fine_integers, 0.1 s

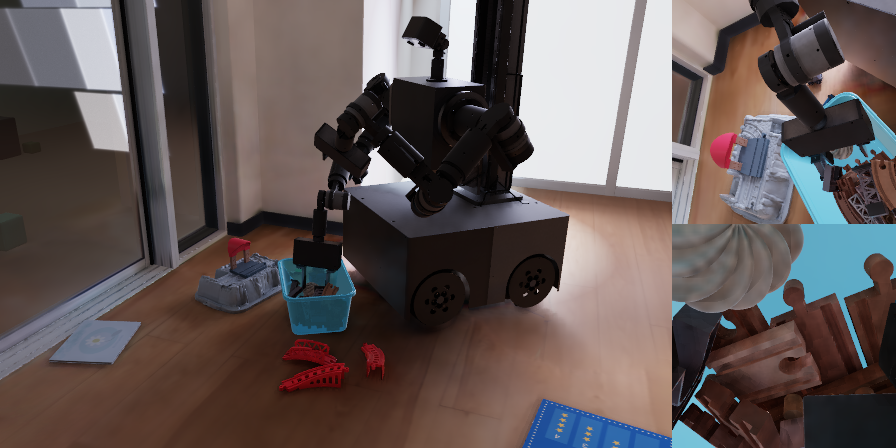R 404 -29 69, 12 12 -99, -82 57 -3, 72. L 380 139 527, -22 -81 -55, -64 54 -55, 86. Camera 944 1683 950, -32 -88 -34, -94 34 0
40366,-2937,6948,-13756,26405,739,7165,38033,13854,52674,6969,-22833,10926,8563

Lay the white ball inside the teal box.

40929,-3216,7170,-13601,26407,661,6981,37783,13691,52319,6943,-22813,10842,8600
